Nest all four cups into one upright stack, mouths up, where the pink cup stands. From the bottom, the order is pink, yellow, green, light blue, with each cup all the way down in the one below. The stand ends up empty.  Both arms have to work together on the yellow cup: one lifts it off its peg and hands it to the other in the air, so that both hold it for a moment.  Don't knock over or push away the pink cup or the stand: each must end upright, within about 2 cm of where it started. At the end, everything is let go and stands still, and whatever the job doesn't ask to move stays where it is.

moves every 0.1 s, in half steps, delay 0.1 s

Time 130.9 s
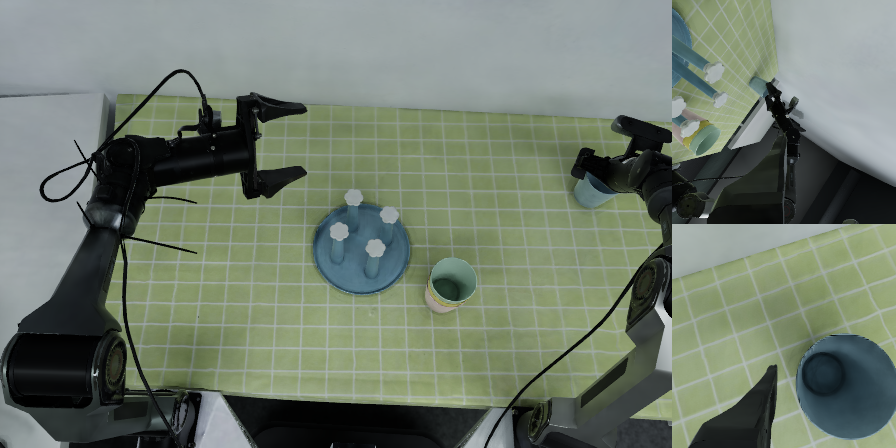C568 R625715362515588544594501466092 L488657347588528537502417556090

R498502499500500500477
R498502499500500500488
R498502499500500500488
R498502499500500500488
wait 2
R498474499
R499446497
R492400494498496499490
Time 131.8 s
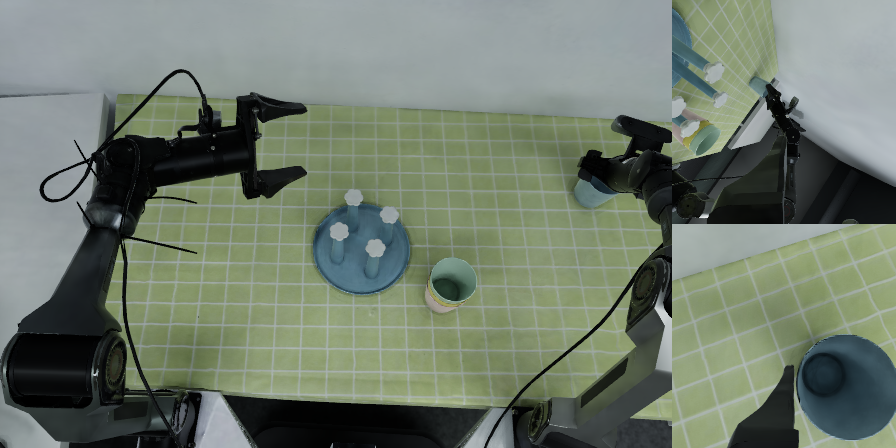C568 R625715362515589544594501466075 L488657347588528537502417556090

R487356491
R466342475503488499490
R445348458501482498490
R415382435500474500490
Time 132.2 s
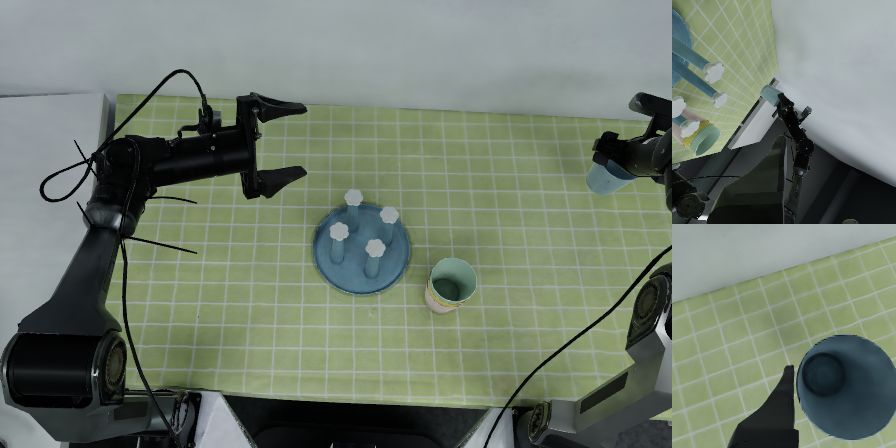C568 R622693359514588545595501470075 L488657347588528537502417556090

R393410421500468500490
R378444411500464500490
R372470403497460501490
R371484402497460501490
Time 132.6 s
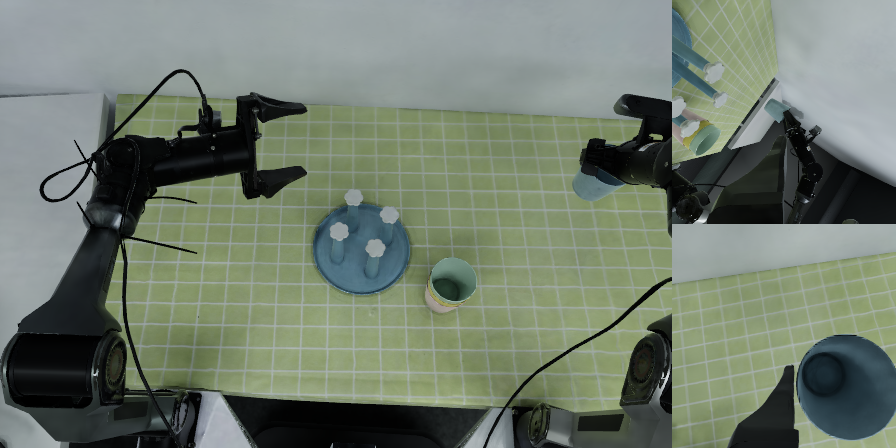C568 R603682346505588548599501488075 L488657347588528537502417556090

R372490401498460499490
R371490402500460500490
R373492402500460500490
R375492402500460500490
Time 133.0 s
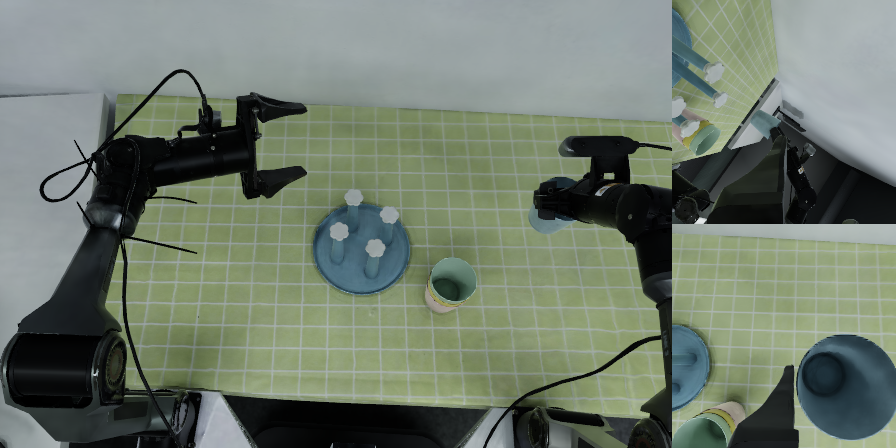C568 R584681333495588547600501508075 L488657347588528537502417556090

R376492401500462500490
R379494400499464497490
R383494400499464497490
R414496423499474497490
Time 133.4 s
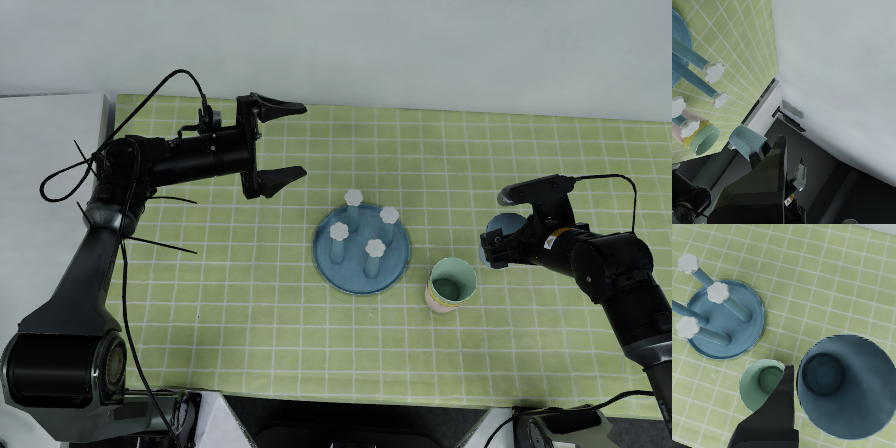C568 R559681315482588545594501534075 L488657347588528537502417556090

R443494445499484497490
R477494470499494497490
R497494485
R505494494
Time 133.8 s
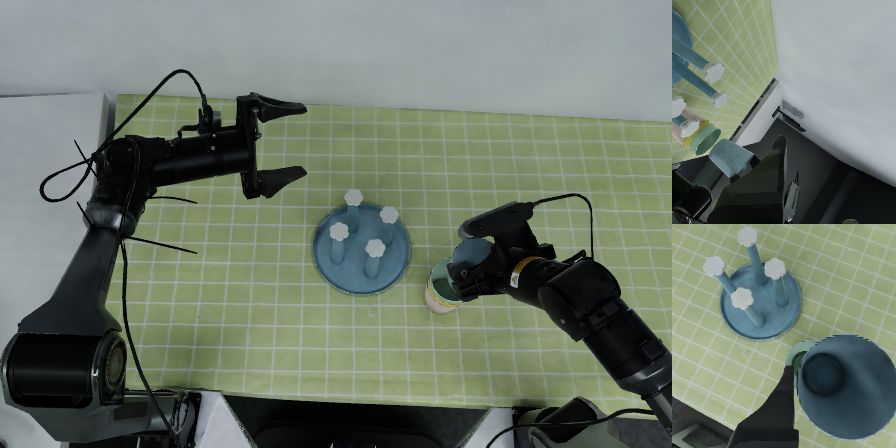C568 R551681308479588543591502541075 L488657347588528537502417556090

R507494495
R507494495
R509494496
R506494497
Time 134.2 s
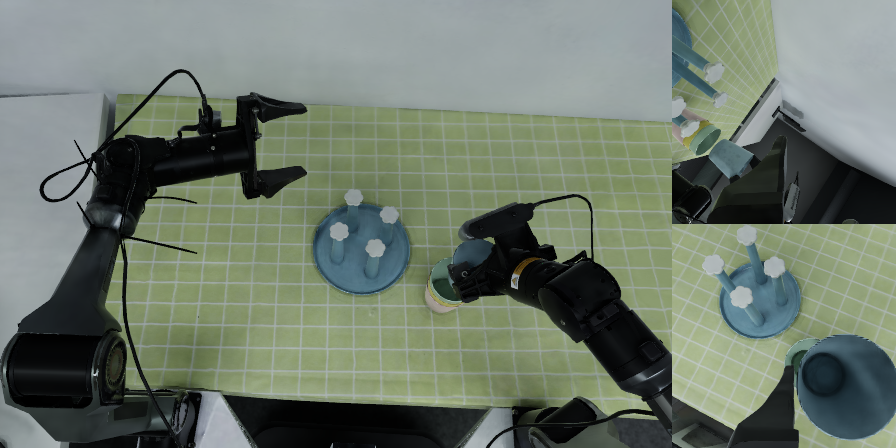C568 R551681308480588543591501541075 L488657347588528537502417556090

R503494499
R500496500
R499496502
R499496502
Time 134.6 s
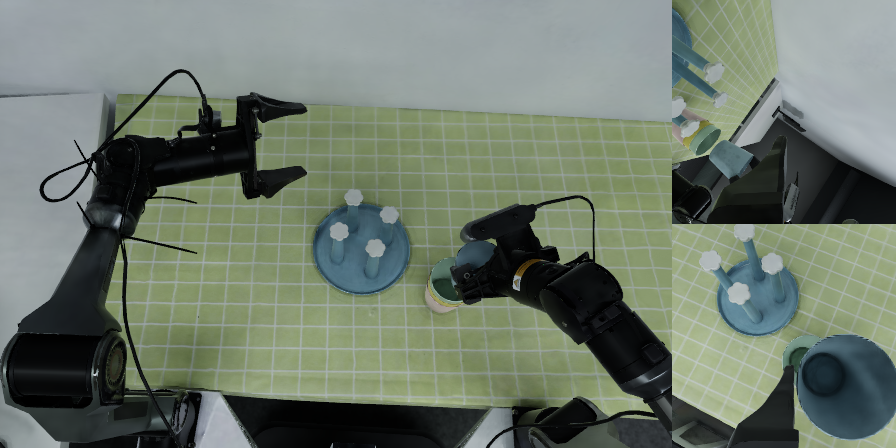C568 R552680308481588543591500541075 L488657347588528537502417556090

R499496502
hold
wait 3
R481506506
R464512513
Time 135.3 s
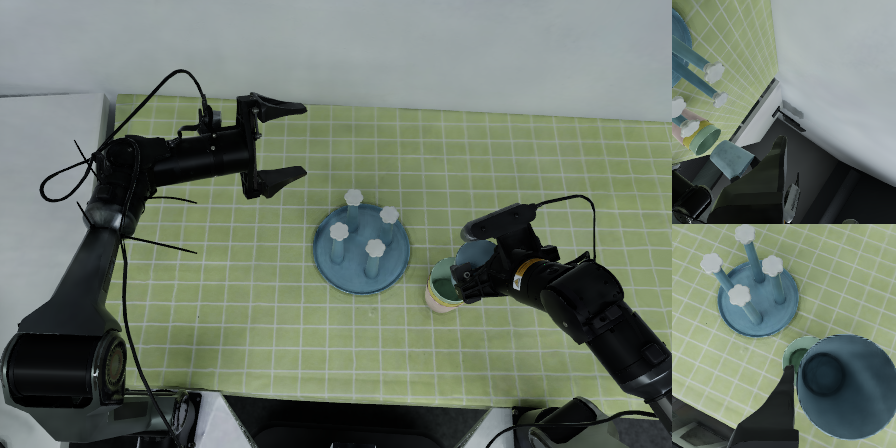C568 R551680308480588543591500541075 L488657347588528537502417556090

R468542513
R480568512
R491580509
R497564505
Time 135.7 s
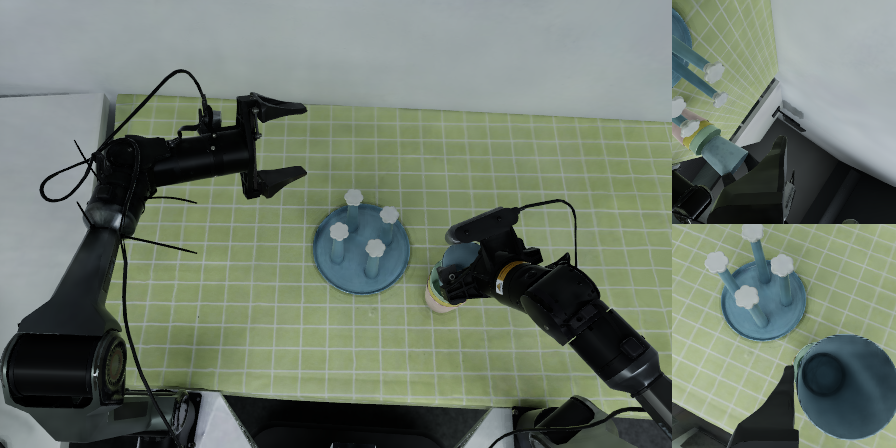C568 R548688308480588543591500541075 L488657347588528537502417556090

R497554505
R497548505
R495548504
R496544503
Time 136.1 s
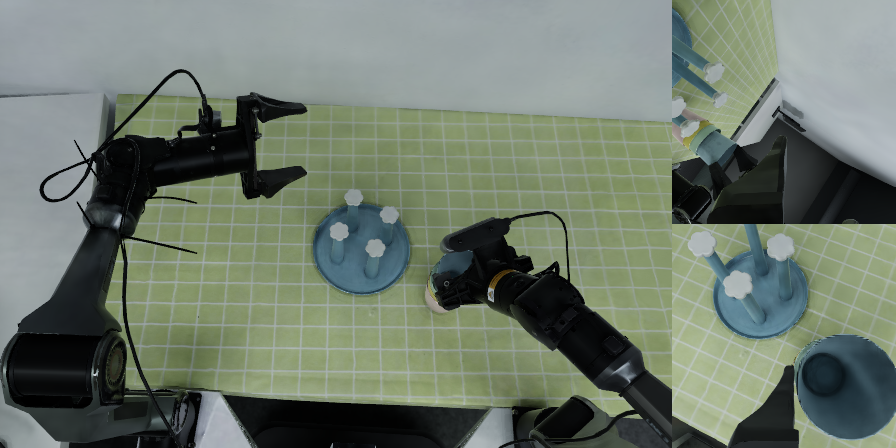C568 R548695309480588543591500541075 L488657347588528537502417556090

R498538504
R498534504
R498532504
R499530502
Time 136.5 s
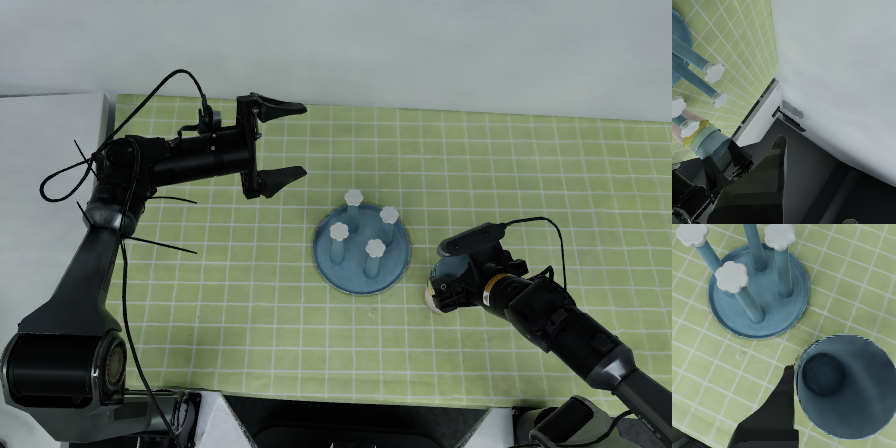C568 R548699309480588544591500541075 L488657347588528537502417556090

R500530500
R500528500
R500524500
R498518499
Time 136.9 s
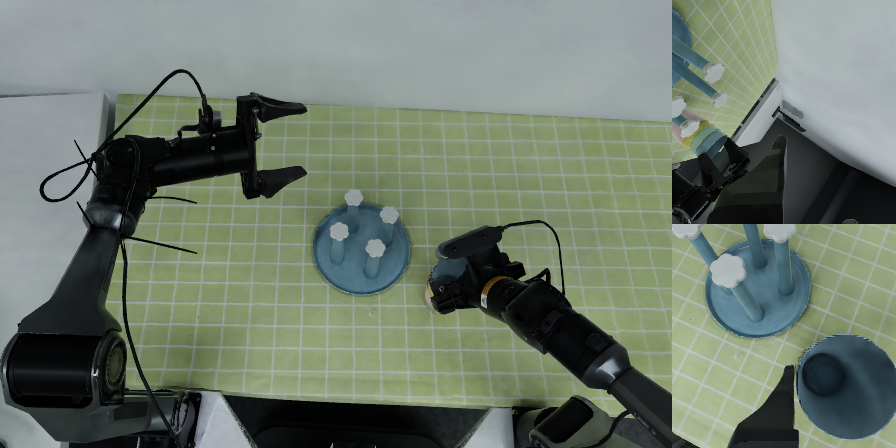C568 R548701309480588544591500541075 L488657347588528537502417556090

R500514500
R500514500
R500514500
R498514499
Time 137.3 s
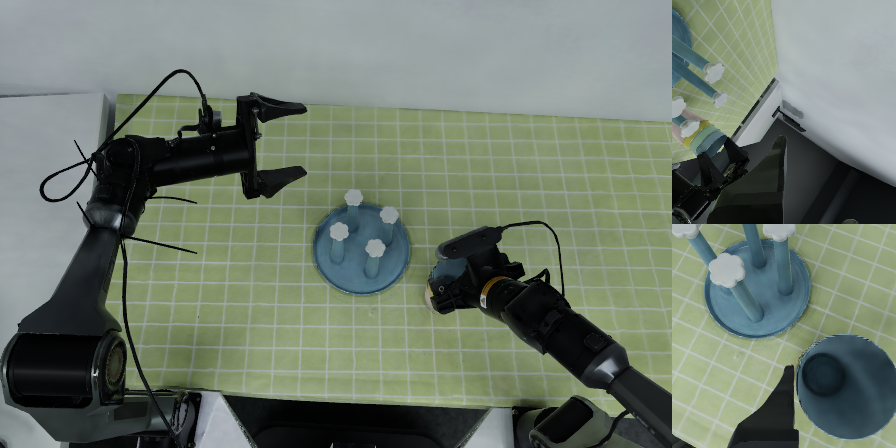C568 R548701309480588544591500541075 L488657347588528537502417556090

R500510500
R501510498
R501510498
R501508498500500500526
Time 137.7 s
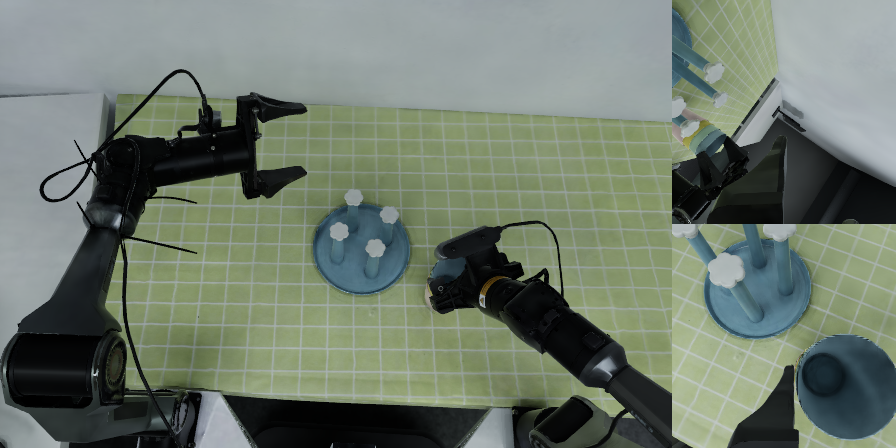C568 R547702309480587544591500541075 L488657347588528537502417556090

R501508498500500500526
R502506496498500499517
R500496500
R499492502
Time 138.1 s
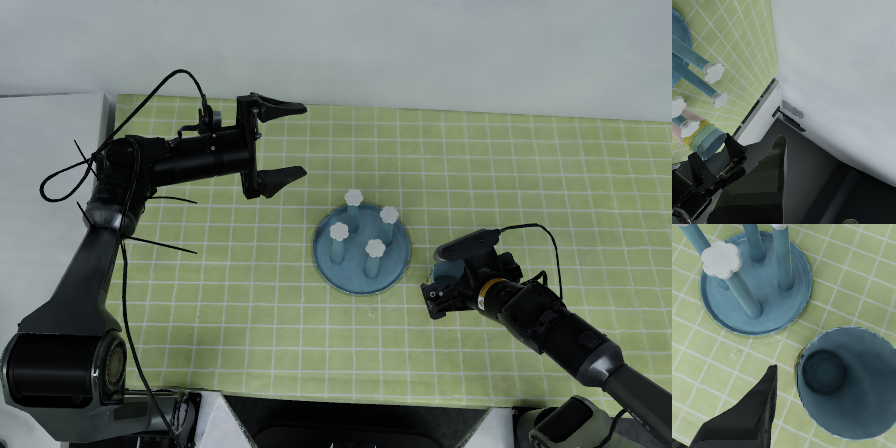C568 R548704309481588543591500541099 L488657347588528537502417556090

R499492502
R499492502
R503472490
R509452478
R518420457
R524400442
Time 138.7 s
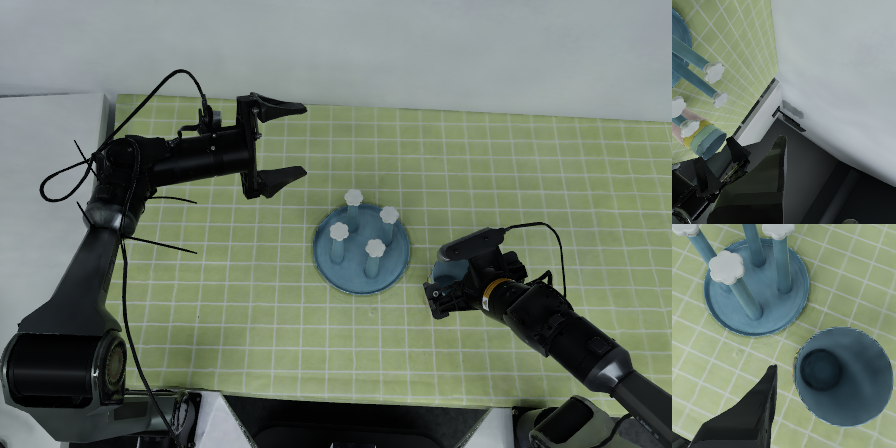C568 R549697307480587544591500541099 L488657347588528537502417556090

R521414448
R518438457
R511470474
R507488486
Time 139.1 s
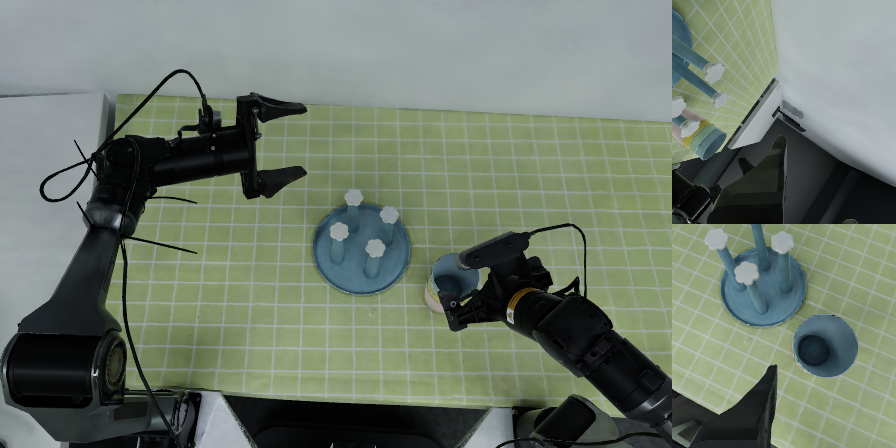C568 R551685300480587544591500542099 L488657347588528537502417556090

R504496493
R503498495
R503498495
R503496495
R502498496
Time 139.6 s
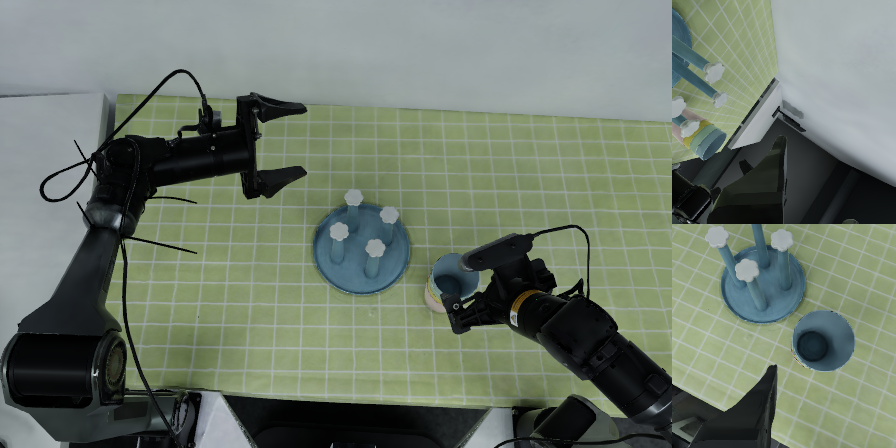C568 R552685300480588544591499542099 L488657347588528537502417556090

hold
hold
hold
hold
